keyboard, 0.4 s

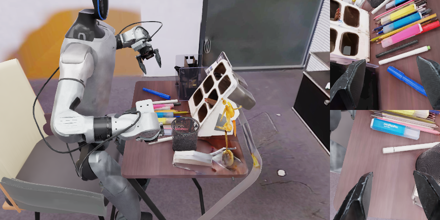R -47 566 683, 0 76 65, 98 -13 15, 49. L -54 517 1049, 32 57 -76, -87 50 1, 59. Camera 654, 0 57 82, 100 1 0

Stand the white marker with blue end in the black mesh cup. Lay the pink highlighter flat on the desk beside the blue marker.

R> f5 w12 k5 q15 l4 x7 L> a1 f8 s14 i8 e10 l3 x6
